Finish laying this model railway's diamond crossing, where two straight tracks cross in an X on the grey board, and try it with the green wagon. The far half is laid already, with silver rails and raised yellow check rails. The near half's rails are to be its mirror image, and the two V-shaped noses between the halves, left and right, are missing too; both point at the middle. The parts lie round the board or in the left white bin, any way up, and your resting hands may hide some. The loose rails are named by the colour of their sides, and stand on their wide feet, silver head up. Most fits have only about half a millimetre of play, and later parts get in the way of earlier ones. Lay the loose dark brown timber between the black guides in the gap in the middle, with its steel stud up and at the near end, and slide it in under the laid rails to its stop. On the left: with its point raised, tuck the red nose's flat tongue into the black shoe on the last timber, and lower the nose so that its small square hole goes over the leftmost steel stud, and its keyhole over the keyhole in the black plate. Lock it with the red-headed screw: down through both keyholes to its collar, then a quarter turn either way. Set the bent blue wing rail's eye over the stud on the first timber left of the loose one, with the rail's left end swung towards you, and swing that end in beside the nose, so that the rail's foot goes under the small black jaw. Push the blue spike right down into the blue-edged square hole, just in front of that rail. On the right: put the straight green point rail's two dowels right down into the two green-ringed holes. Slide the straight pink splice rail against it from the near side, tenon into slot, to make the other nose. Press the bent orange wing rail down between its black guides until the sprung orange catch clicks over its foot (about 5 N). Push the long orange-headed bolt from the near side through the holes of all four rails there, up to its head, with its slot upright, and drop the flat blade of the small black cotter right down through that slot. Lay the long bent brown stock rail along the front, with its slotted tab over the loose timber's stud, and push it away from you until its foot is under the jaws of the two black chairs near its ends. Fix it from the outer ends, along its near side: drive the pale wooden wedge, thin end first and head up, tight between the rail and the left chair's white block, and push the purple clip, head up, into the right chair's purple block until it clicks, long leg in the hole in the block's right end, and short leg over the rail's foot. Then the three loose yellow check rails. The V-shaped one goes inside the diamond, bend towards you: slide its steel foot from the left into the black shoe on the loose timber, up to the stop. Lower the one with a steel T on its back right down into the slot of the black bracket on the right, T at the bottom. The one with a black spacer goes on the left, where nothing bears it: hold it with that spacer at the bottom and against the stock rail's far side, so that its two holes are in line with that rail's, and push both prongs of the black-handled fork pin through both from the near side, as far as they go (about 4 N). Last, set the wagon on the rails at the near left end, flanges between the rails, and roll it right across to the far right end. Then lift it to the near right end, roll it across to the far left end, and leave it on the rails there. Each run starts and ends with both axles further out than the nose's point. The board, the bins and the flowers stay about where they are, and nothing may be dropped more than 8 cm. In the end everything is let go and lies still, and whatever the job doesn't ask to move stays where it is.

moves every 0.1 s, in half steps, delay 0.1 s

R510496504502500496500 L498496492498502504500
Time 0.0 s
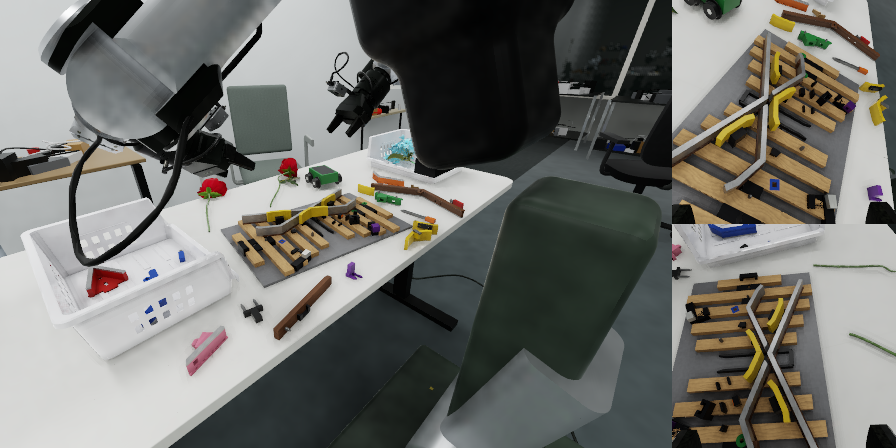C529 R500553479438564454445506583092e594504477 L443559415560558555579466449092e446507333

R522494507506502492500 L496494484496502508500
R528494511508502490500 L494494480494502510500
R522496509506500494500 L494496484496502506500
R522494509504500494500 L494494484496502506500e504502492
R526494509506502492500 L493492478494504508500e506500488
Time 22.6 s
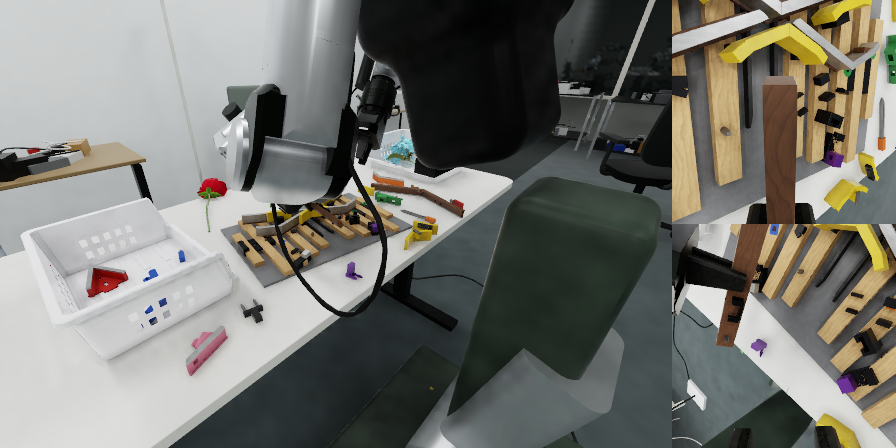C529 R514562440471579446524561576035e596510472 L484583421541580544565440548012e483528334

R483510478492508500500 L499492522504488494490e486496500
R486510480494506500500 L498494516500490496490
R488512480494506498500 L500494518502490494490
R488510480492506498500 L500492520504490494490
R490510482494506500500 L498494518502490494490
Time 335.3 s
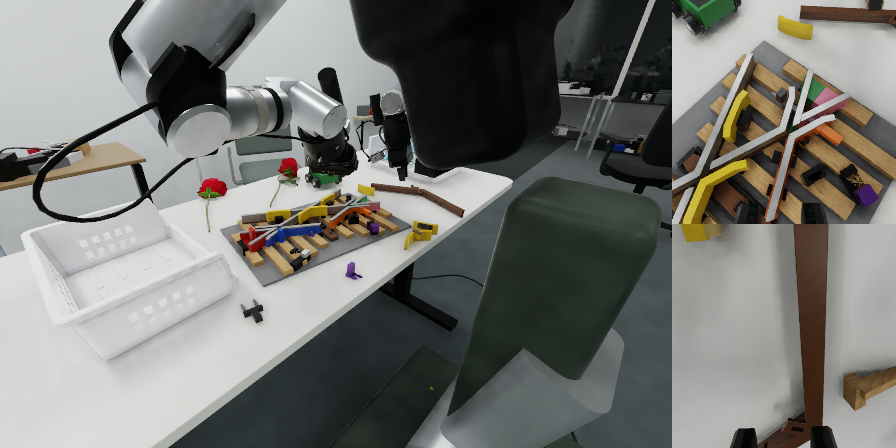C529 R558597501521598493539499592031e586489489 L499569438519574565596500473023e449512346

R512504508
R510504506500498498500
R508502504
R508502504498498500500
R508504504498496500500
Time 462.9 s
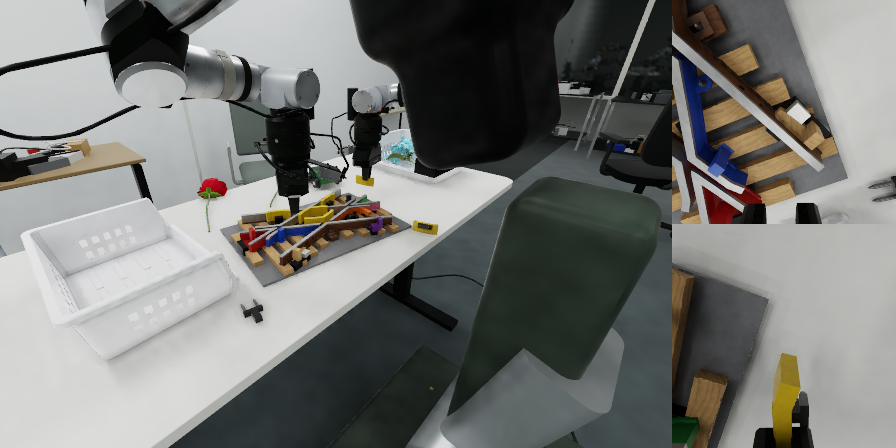C529 R525596498500600499553500585009e578515471 L473578404500600500521500402017e437498355

R497490472500490500492
R497490472500490500492
R497492472500490500492
R497492476500492500492
R497492474500492500492
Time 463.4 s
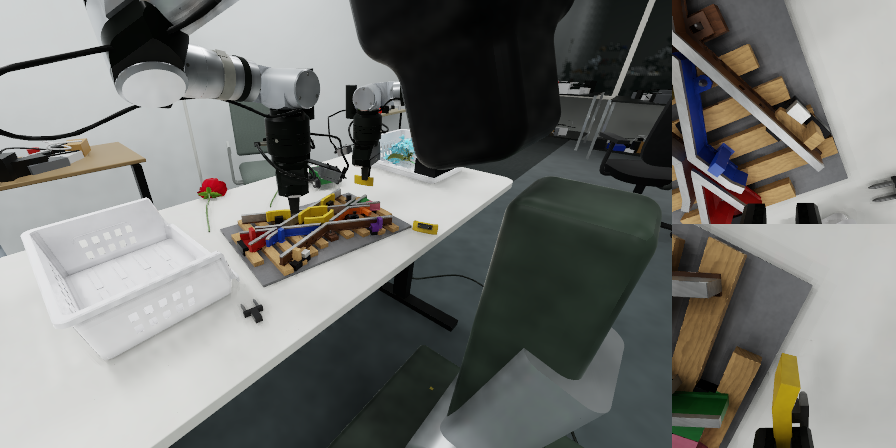C529 R523593491500600499545501589009e581515469 L473578404500600500521500402017e437498355

R495492472502490500492
R495494470500490500492
R495492470500492500492
R495492470500492500492
R495492470500490500492
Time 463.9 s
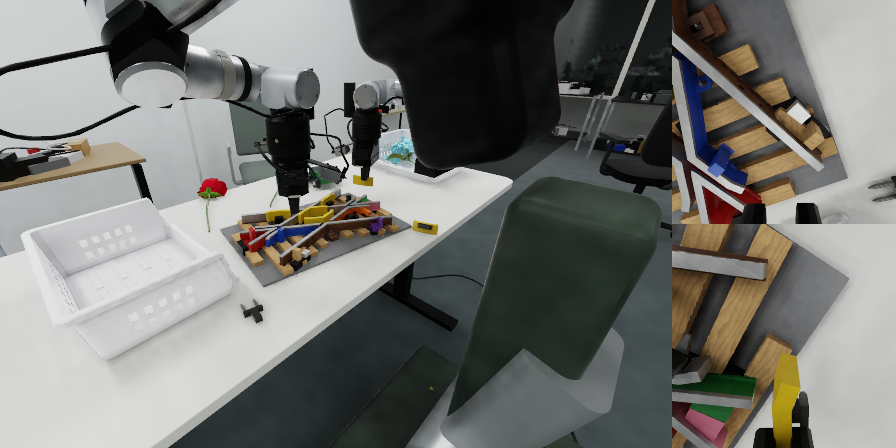C529 R522591485500600500538500593009e582516468 L473578404500600500521500402017e437498355

R495494470500492500492
R495494470500492500492
R495494468498492500492
R493494468498492500492
R493494468500490500492
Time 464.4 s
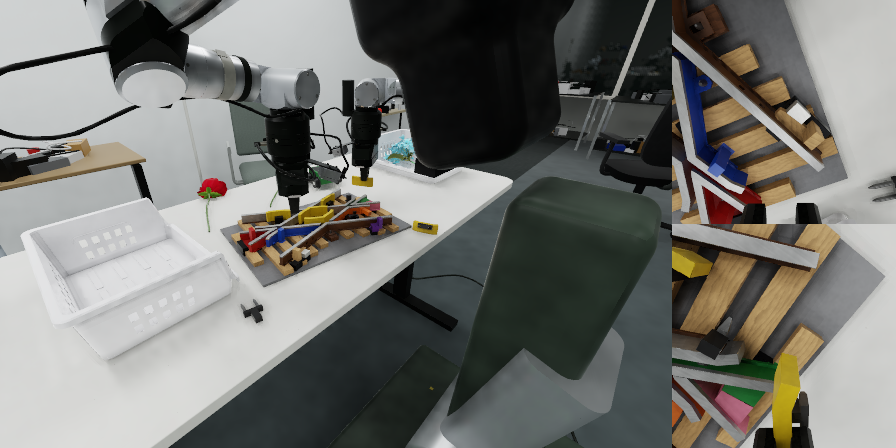C529 R521589478500600500530500595009e582516468 L473578404500600500521500402017e437498355

R493494468500490500492
R493496468500492500492e498496506
R493496468500492500492e498494508
R493492472500490500492
R493492474500492500492
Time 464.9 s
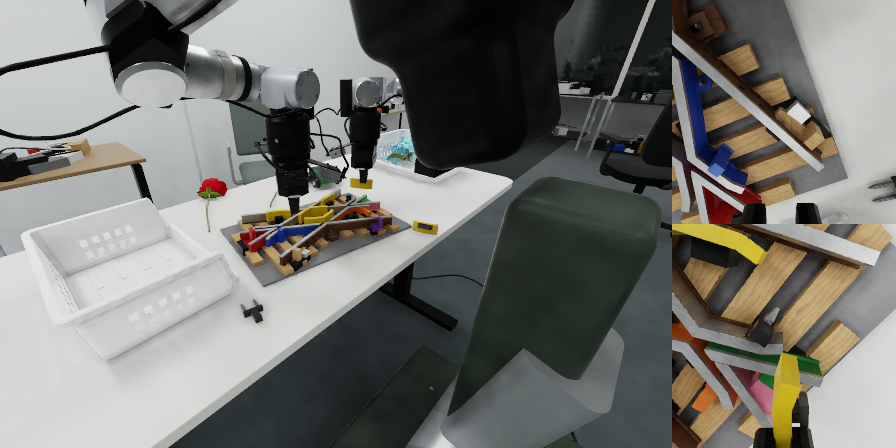C529 R520588471500600500523500597009e582516468 L473578404500600500521500402017e437498355

R493494472500492502492
R491496468500490502492
R493496466498490500492
R493496466498490500492e490496506
R491496468500490500492e490494510
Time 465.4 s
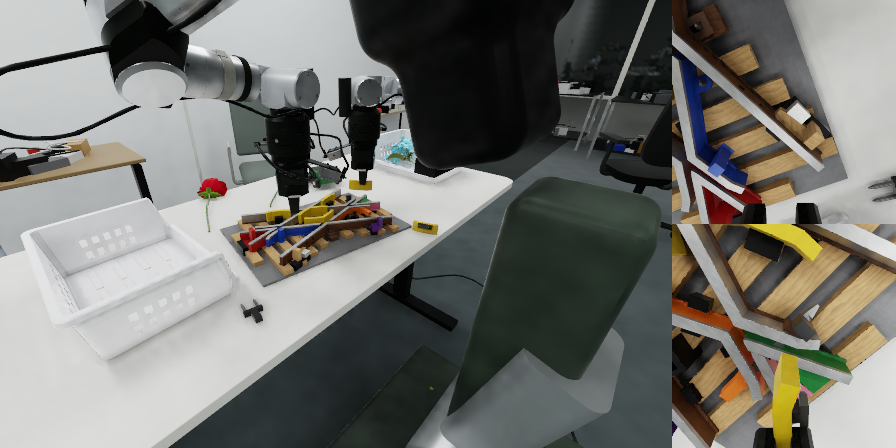C529 R519586464500600499515501599009e581517467 L473578404500600500521500402017e437498355

R491496474502490500492
R491494472500490502492
R491494470500492502492
R493498470500490500492
R491502468498488500492e486496506
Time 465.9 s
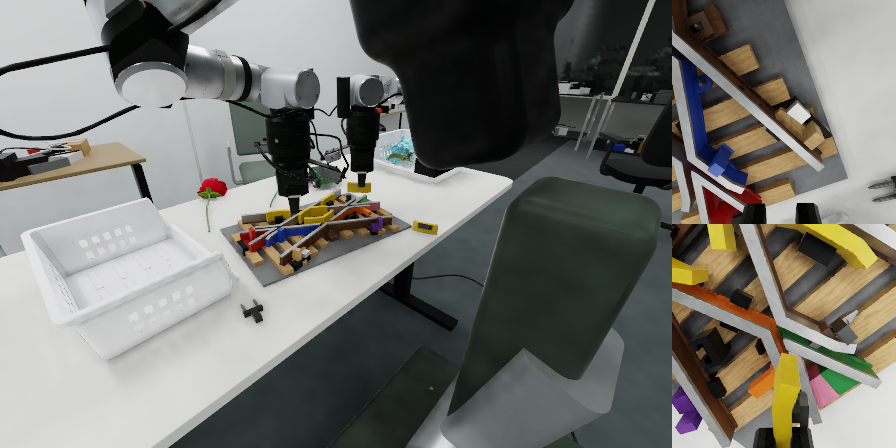C529 R517586457500600500507500600009e579517468 L473578404500600500521500402017e437498355

R491502466498488502492e484494508
R491500472502488502492
R493500472502488500492
R491500468500488500492
R491502466498488502492
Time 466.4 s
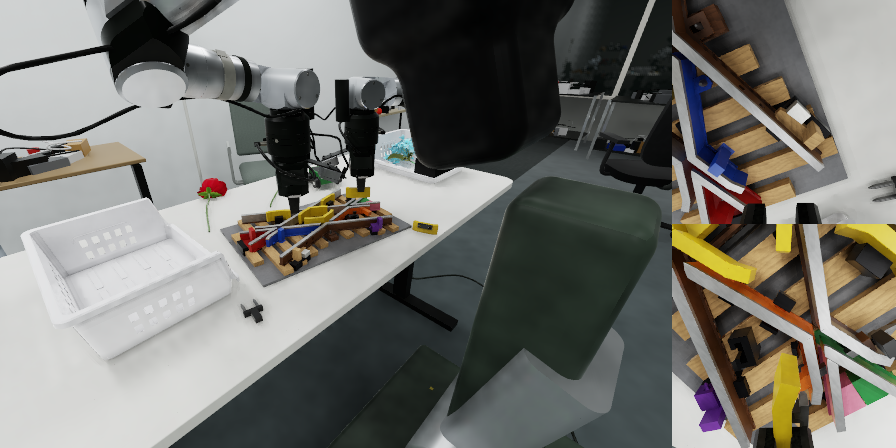C529 R516586450501600500496500600009e575517468 L473578404500600500521500402017e437498355

R493500478498494502492
R494506480500492500492e486494508
R493510478500490500492e482494508
R496510484500490500492
R496510484500490500492
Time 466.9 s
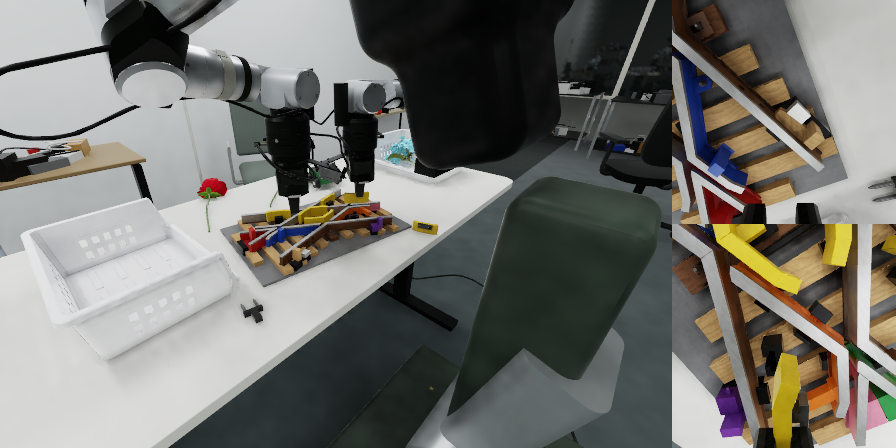C529 R515588444500600500488500599009e572517468 L473578404500600500521500402017e437498355

R494510482500490502492
R494510482500492502492
R496510484500494500492
R496508486498494500492
R496506488498494500492
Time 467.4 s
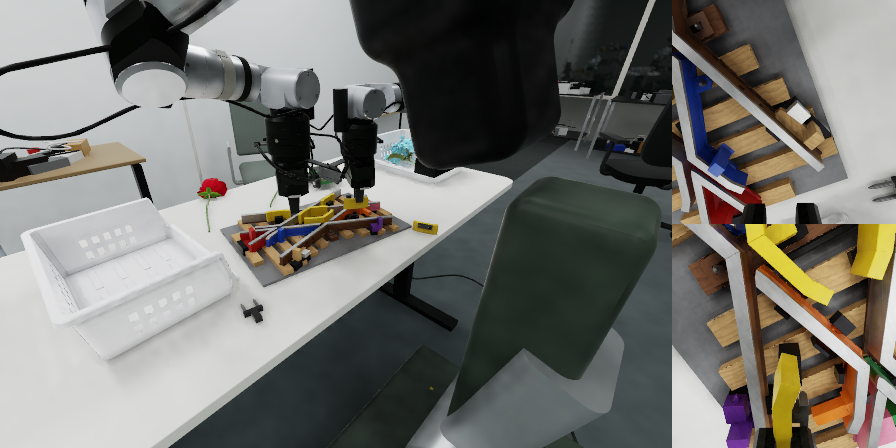C529 R514590441500600500481500598009e571518467 L473578404500600500521500402017e437498355

R498506488500494500492
R498504488
R496504494e494494506
R496506496e494494506
R500508502
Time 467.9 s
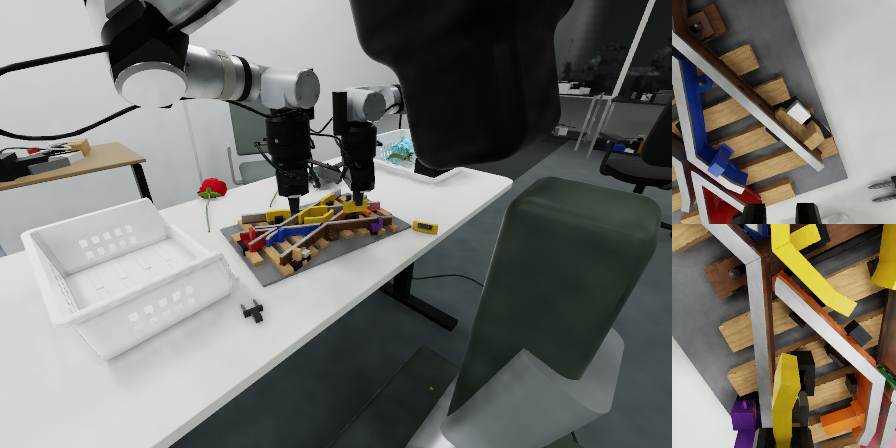C529 R513592439500600499478501597009e569518466 L473578404500600500521500402017e437498355

R500510500
R500510500
R500508498
R500508496
R500510494
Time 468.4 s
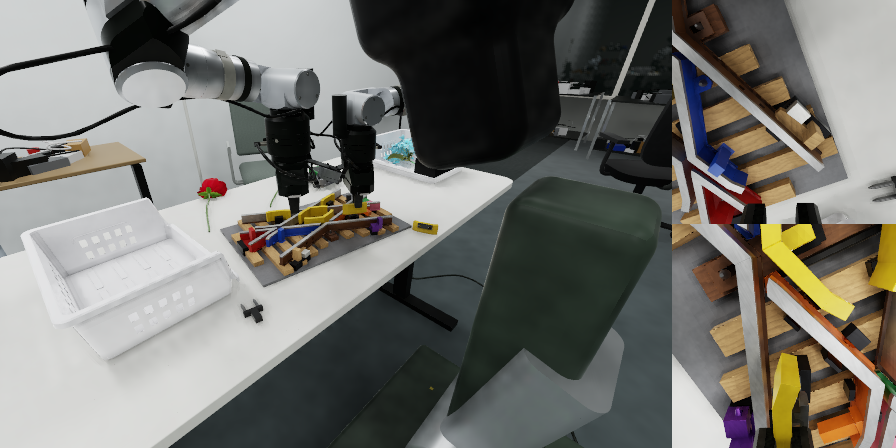C529 R513594440500600500478500598009e569517466 L473578404500600500521500402017e437498355

R500510494
R500510496
R500508496
R502504496
R500502494
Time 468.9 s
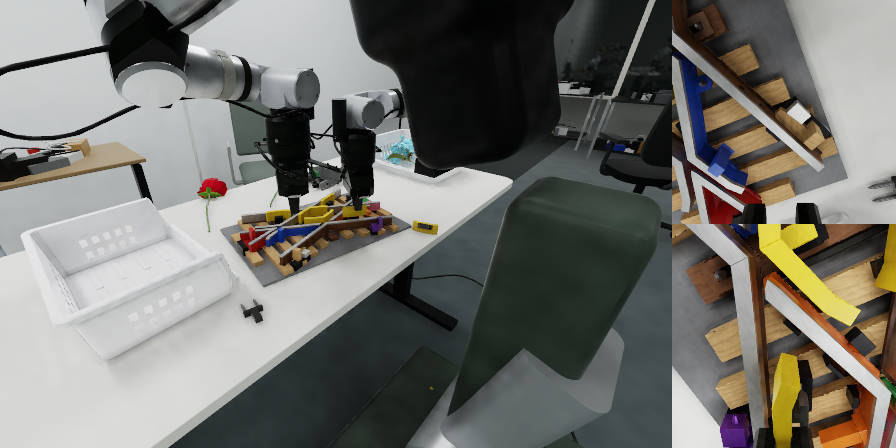C529 R513596440500600500478500598009e569518466 L473578404500600500521500402017e437498355

R500500496
R500500496
R500500496
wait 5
R500502498
R500504498
R502506498
R502506502
R502506502
R500504502
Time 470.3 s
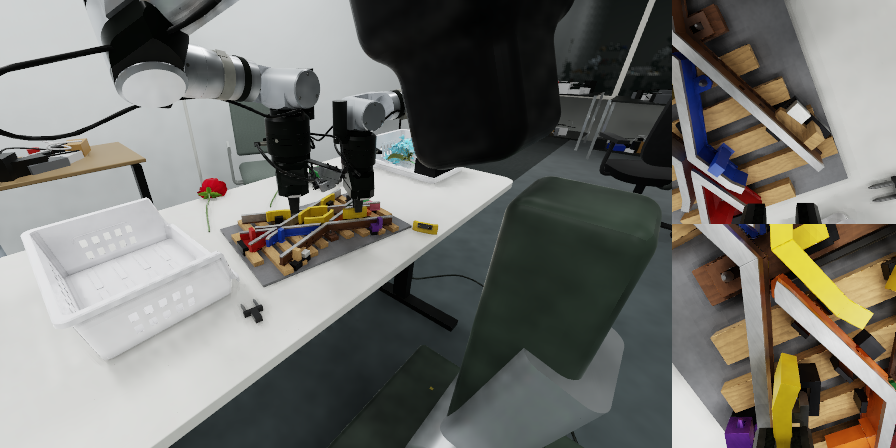C529 R513596439500600499478501597009e569518465 L473578404500600500521500402017e437498355

R500504500
R500506502
R500506502
R500500500
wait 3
R502498502
R504496506
R502498506
R502500506
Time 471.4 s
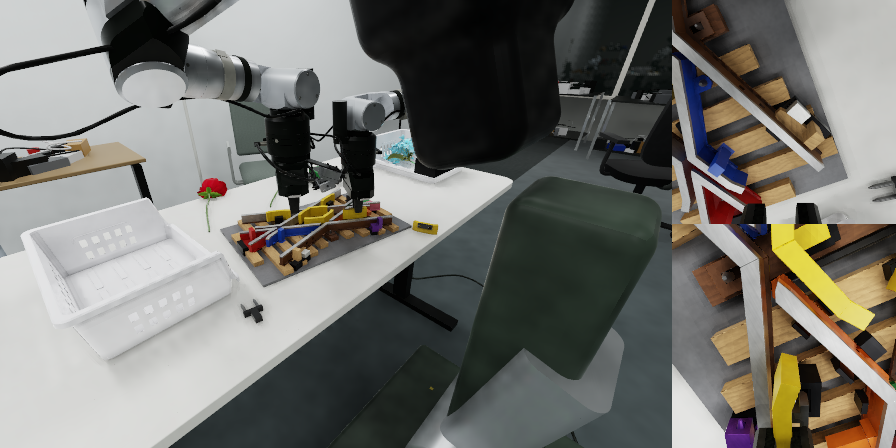C529 R513596439500600499478501597009e569518465 L473578404500600500521500402017e437498355

hold
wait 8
R500502500
R500504500
R500506500
R500506498
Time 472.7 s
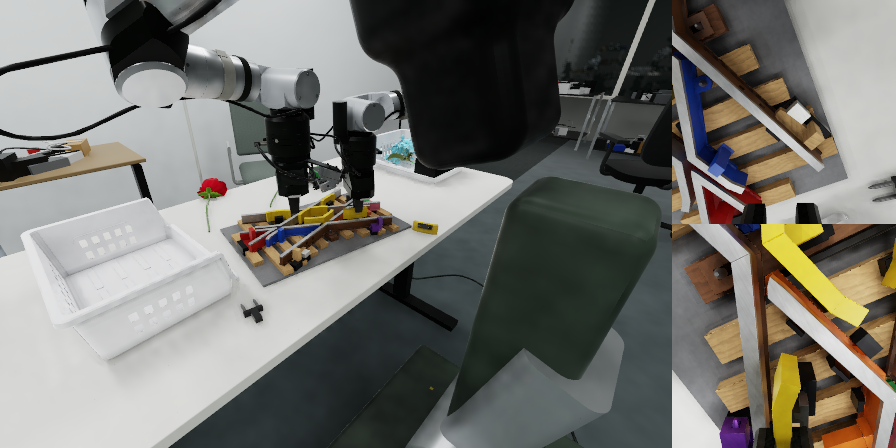C529 R514597440500600500478501598009e569518465 L473578404500600500521500402017e437498355

R500506500
R498506500
R500508500
R500508500
R500506500
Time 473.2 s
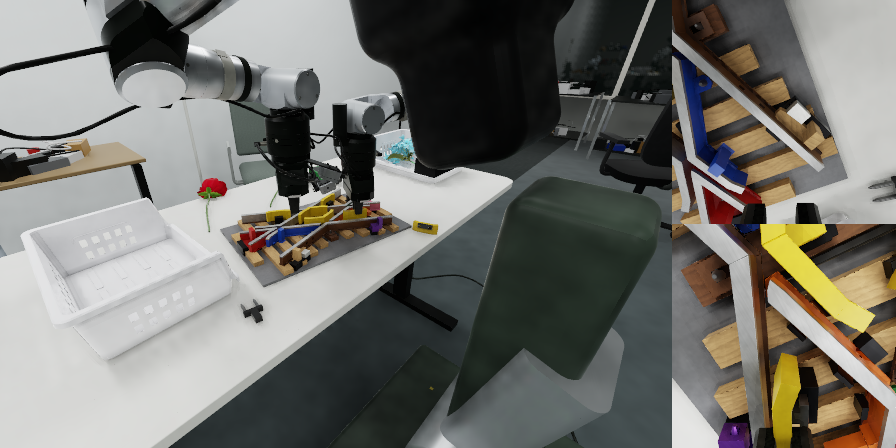C529 R513598440500600499478501598009e569519465 L473578404500600500521500402017e437498355

R500508500
R500508500
R500506500
R500508500
R500510500
